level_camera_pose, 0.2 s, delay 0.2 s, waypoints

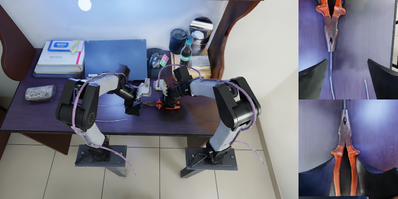R 67 832 425, -73 68 2, 4 2 100, 45. L -54 820 396, 68 73 -12, -1 -15 -99, 85. Camera 858, 0 88 47, 100 0 0
R517708356427568502504502600045 L486705349568573488499485401085

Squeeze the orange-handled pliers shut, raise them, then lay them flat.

R517701356426568502504500600000 L481691356568574499500498400087
